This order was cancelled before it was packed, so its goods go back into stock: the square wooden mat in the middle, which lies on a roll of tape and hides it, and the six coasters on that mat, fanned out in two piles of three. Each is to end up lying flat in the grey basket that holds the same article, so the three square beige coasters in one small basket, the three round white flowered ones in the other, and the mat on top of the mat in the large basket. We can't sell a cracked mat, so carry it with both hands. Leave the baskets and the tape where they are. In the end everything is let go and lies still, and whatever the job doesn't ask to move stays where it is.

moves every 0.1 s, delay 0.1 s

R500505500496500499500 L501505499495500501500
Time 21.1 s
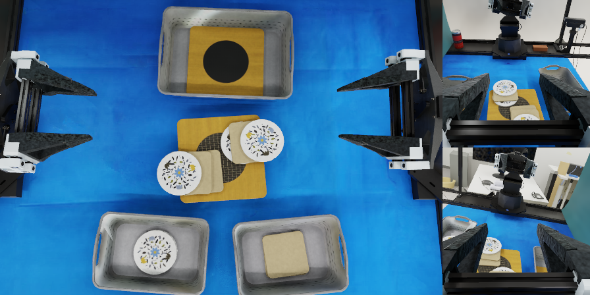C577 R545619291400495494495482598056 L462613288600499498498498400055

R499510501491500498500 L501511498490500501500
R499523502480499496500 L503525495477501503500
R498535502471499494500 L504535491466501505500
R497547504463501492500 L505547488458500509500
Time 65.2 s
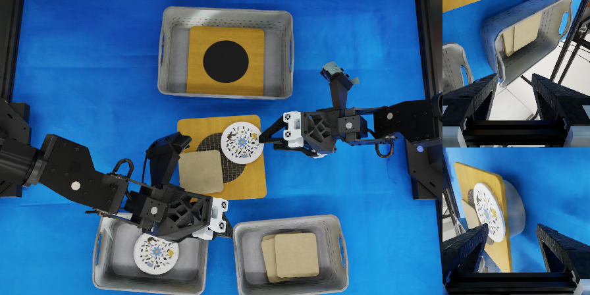C577 R528677295417555502555583497055 L503661265571568481570429509052

L452504564501485488500
L460516553505486491500
L468527544509487494500
L481537527512491498500
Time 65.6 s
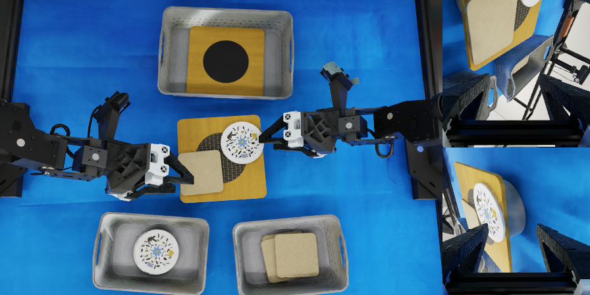C577 R528677295417555502555583497055 L488664284581558495558420514055

L490542516514494501500
L494537506512497503500
L496528503510498503500
L497517502506499502500
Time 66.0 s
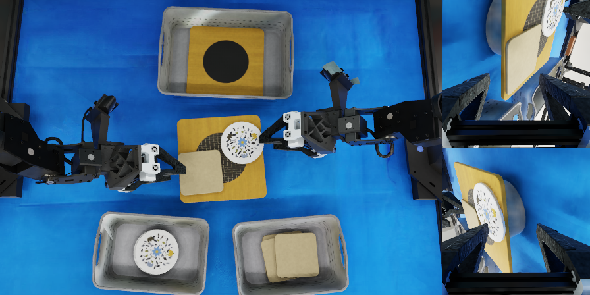C577 R528677295417555502555583497055 L486673288581558507558419506055

L497511502503499502500
L497507501
L498506501
L498507500
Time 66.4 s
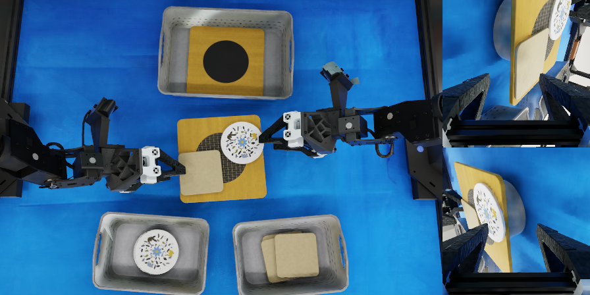C577 R528677295417555502555583497055 L485674288581558509558419505055

L498506501
L499504500
L499502500
L499502500
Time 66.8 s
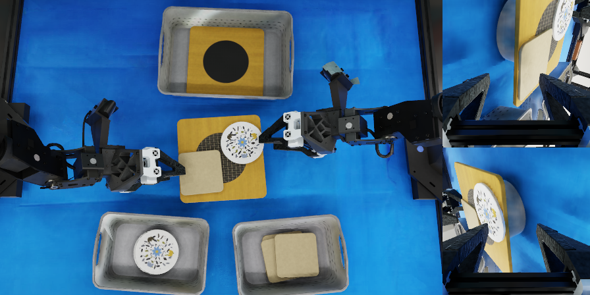C577 R528677295417555502555583497055 L485676288580559509559419504055

hold
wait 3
R494501500 L507502501
R487502500 L513503501
R475503500 L524504502
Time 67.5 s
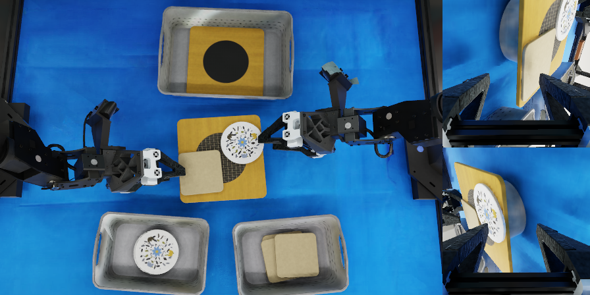C577 R526678296417555502555583497055 L486677287580560509560420503055

R468505500 L532504504499498499500
R475504499 L527503505499498498500
R485503499 L518501505
R494506500 L509503503
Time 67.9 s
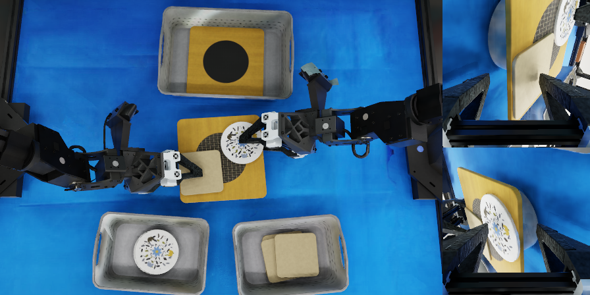C577 R518679296417555502555583497055 L494680288580559509559420503055

R497509499 L506505503
R498507499 L504504503
R498504500 L502504503
R503504499 L498504503
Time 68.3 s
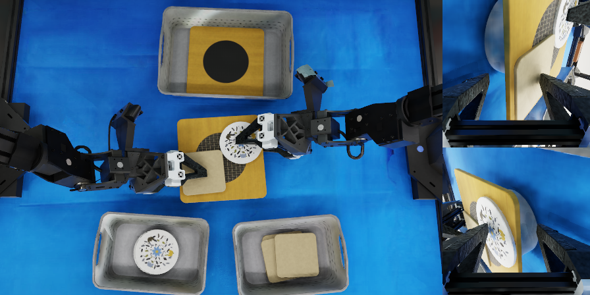C577 R517681296416554503554584497056 L495680288581557509557418503056

R506503499 L494503503
R512503499 L488503503
R518502500 L482503502
R518503499 L482503501
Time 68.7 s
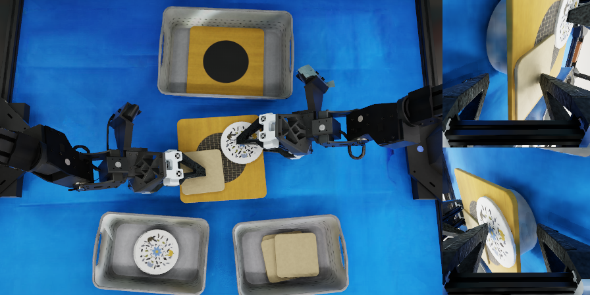C577 R519681296416554503554584497056 L493680288582557510557418503056

R515503500 L484503499
R511499500500500500500 L488500500
R509496500 L491496500499499501500
R512491500501500506471 L488491499500499495471
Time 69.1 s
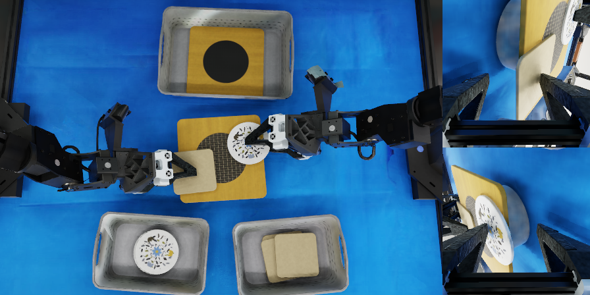C577 R522681295416554502554584498056 L490680288581557510557418504056

R515487500501500511471 L486487498501499489471
R517487500501500514483 L483487498501500486482
R518489500500500514500 L482489499500501486500
R513492500500500510500 L488492500500500490500
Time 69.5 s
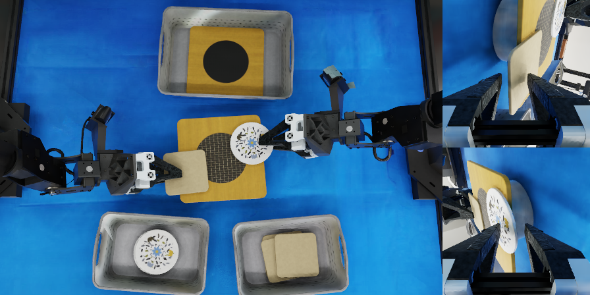C577 R527676295409540502540592499027 L484675287589545511544410503027

R510498501500500505500 L493495500500500495500
R506501501 L496499500
R505503502 L498500501
R504504502 L498501501
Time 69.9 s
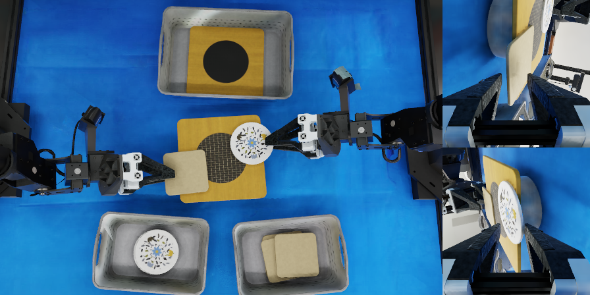C577 R528674294406535502535594499027 L482674287591540511540409502027

R505504503 L498501501
R505504503 L498501501
R503503502
R502502501
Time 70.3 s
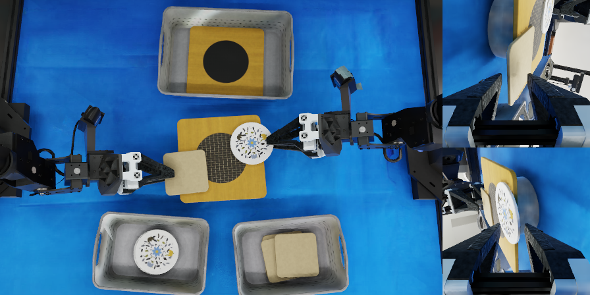C577 R529675295407536502536593499027 L482674287591541511541409503027

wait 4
L501500501
L502500501500500499500
L504501502501500497500
L506500503501499495500
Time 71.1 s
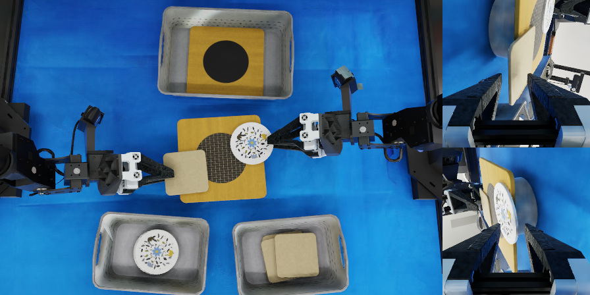C577 R529675295407536502536593499027 L482674287591540510540408503027

L506500503501499496500
L506499503500499496500
L505495502
L504492502
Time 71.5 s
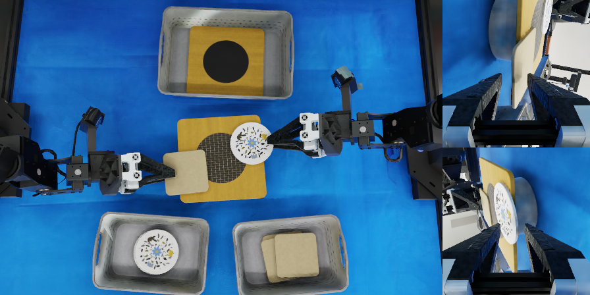C577 R529675295407536502536593499027 L482675287592537511537407502027

L503488502500499499472
L503482502500499499472
L502482502500499499486
L501487502
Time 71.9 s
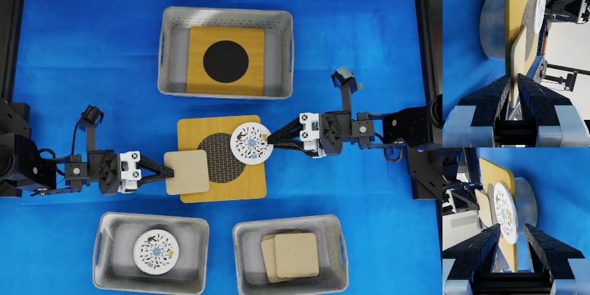C577 R529675295407536502536593499027 L483671287593536511536407503004

L500493503
L500495502
L502492500499501498497
L504488499497501498497
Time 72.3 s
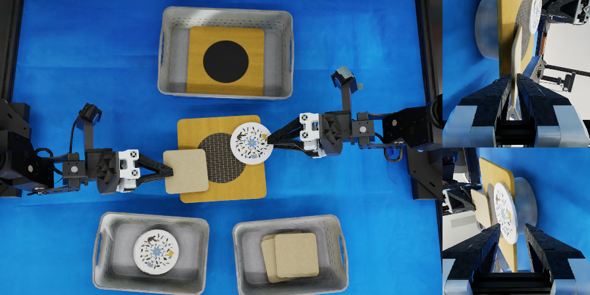C577 R529675295407536502536593499027 L483670287592536511536407503004

L514473489490504497497
L523459481485506497497
L540454466483510500497
L550457454483514504497
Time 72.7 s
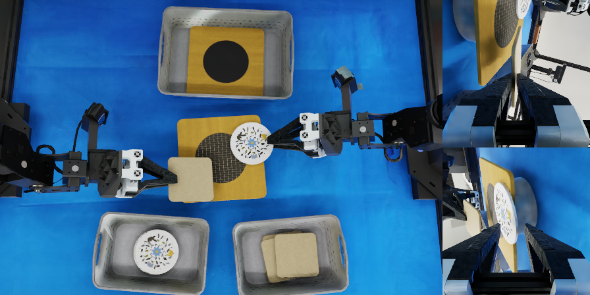C577 R529675295407536502536593499027 L489661281593537498537408515004

L557471448488515510497
L560480446494515513497
L561489449500513515497
L561492452503511516497
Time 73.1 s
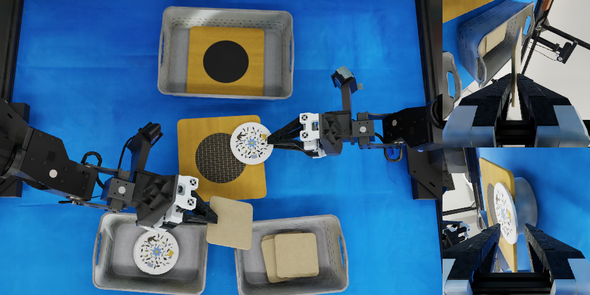C577 R529675295407536502536593499027 L510657262583552479555418517004

L560493462506507515497
L559494472509503515497
L552500486514497514497
L544505496518494514497
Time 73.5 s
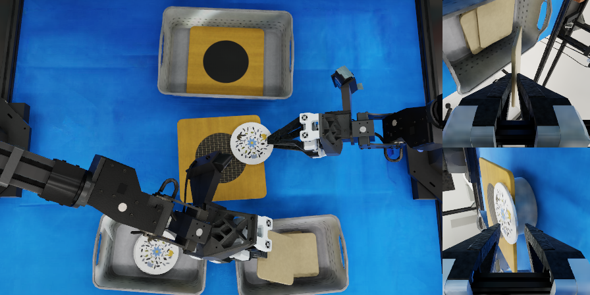C577 R529675295407536502536593499027 L529661251568571481573432508004

L530509500518493512497
L519510502517493511497
L512501501512495506497
L508495500507497502497
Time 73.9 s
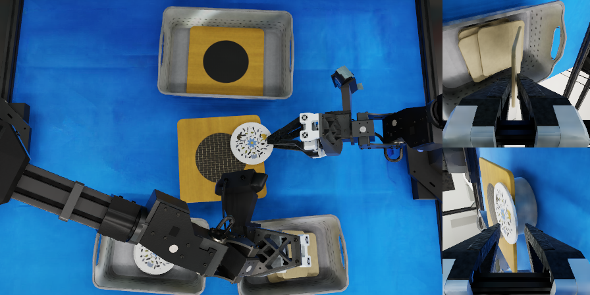C577 R529675295407536502536593499027 L535669251556583500583444502004

L507487500503498498497
L507484500501499497497
L507482500500499497497
L506482500500500497497
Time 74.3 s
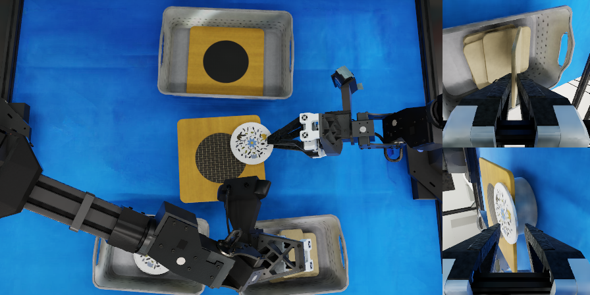C577 R529675295407536502536593499027 L535671251553584506584446501004

L506483499500500496497
L507483500499500496497
L505484500499500497497
L504486500
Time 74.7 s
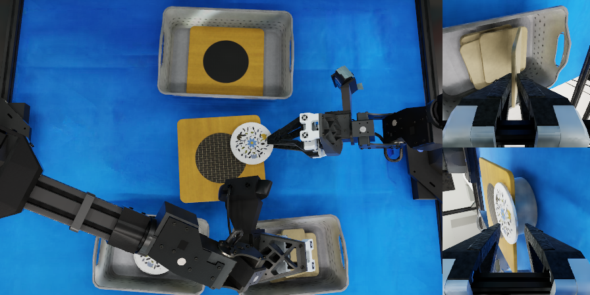C577 R529675295407536502536593499027 L536670251555584506584445501004

L502490500
L502491500
L501493500
L501496500
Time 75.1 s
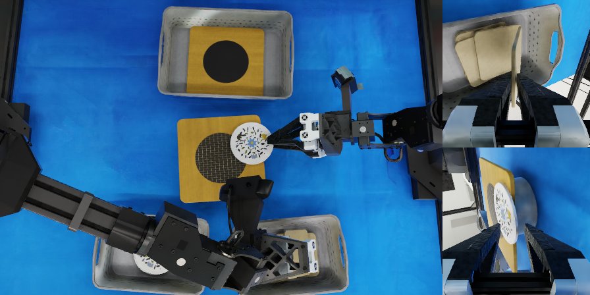C577 R529675295407536502536593499027 L536668251556583505583444502004

L500497501
hold
hold
L500502501
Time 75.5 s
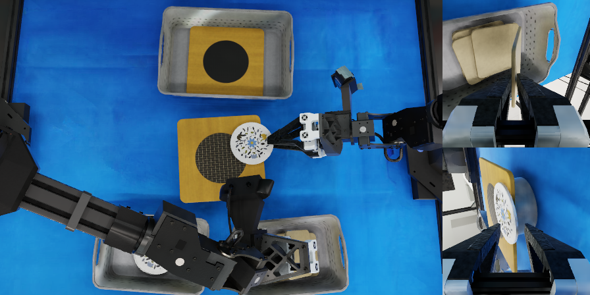C577 R529675295407536502536593499027 L537666251556583505583444502004

L500502501
L500502501
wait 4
L499505500
L499509501
L498517502501499500497
L496526502
L495528502
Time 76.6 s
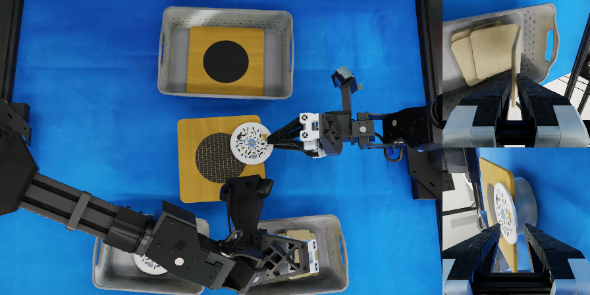C577 R529675295407536502536593499027 L537668251558582505582442502004

L495527501
L495520500
L496516500
L496514500501499502524
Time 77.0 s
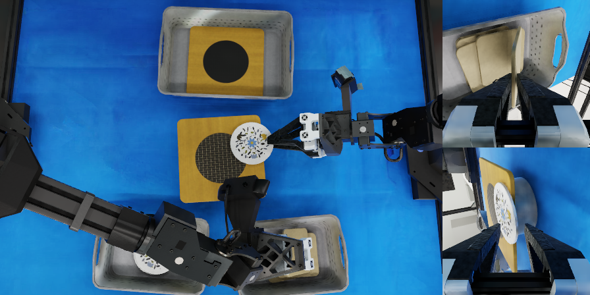C577 R529675295407536502536593499027 L536671252558581505581442502004

L496514499501499502524
L496513500501499503517
L496514499
L497510499
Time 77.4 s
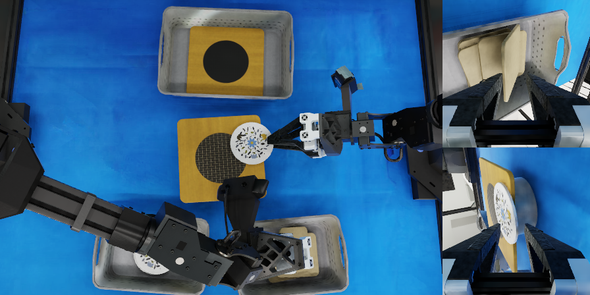C577 R529675295407536502536593499027 L536673252557582507582443502026

L498505498
L499502499
L497501500
L495500501
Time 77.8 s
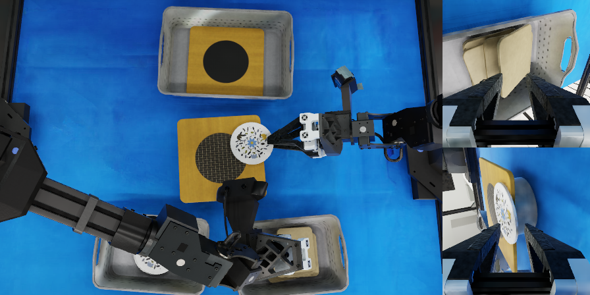C577 R529675295407536502536593499027 L536674252556583507583444502026

R499500499 L491498502
R497500500 L488492502
R494502500500500502500 L489481502499501497500
R491503500500501504500 L493471501498502495500
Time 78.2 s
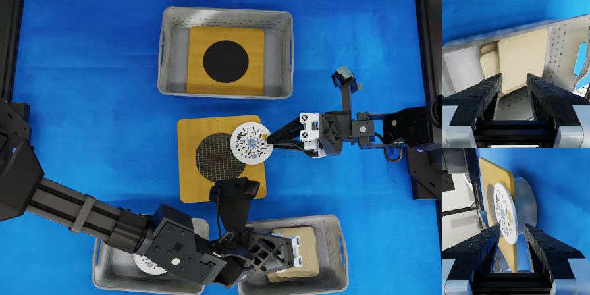C577 R529676295407536503536593499027 L531677253554584507584446502026

R490501500500501504500 L491460500497504494500
R490498500500500504500 L487452500497506493500
R493496499 L475459503498508496500
R495492499 L465470507498508498500
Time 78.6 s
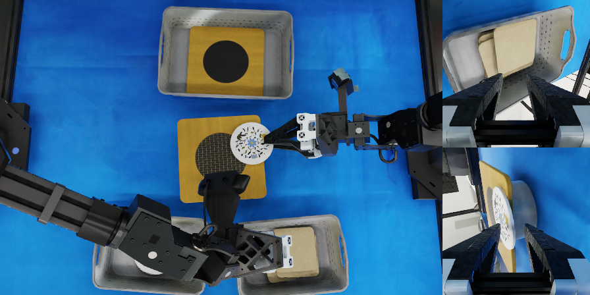C577 R528677295406533503533594498027 L526665253558581502581442498026

R496488499500500501473 L457483521499506501500
R497483499500500502473 L453489534500504502500
R497484499500500502487 L452492552500500502529
R498487498500499501495 L453494567500496502529
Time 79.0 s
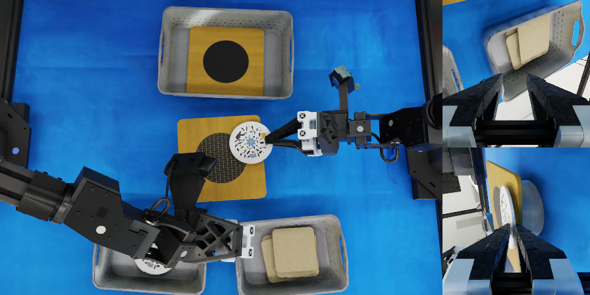C577 R527673296405532504532595498004 L510662261556583497583444492037

R499493498 L453496573500492501518
R499496498 L451497573500490501500
R497493498 L453503568500490501500
R496490496500499502497 L456508564500490501500
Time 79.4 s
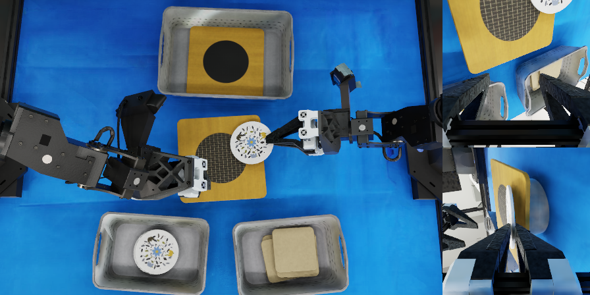C577 R527672295406533503533594498004 L493661286555584503584445500055

R486472484500495504497 L465522550500492504500
R478458472500492505497 L474532537500494507500
R464454453500487503497 L485536520500498508500
R455457441500484499497 L492536510500500508500
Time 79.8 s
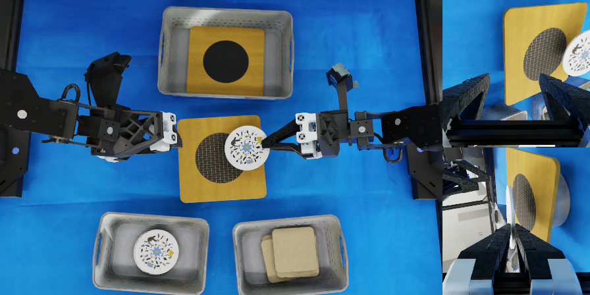C577 R523664290405531498531595500004 L483667299551586506586449505055

R449471432501484493497 L496527505500501506500
R448481429502484489497 L496519504500500505500
R447491429503486486497 L497512504500500503500
R447494430503487486497 L498508504
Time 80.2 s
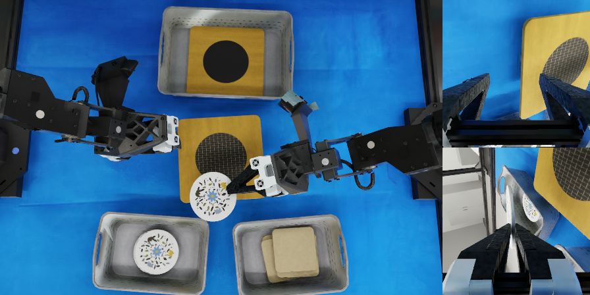C577 R504657265413544479543590509004 L482674300546588505588454503055

R448495442504491486497 L498506504
R448493453505493487497 L498506504
R452497471505497486497 L497506505
R456501484505500485497 L497506505
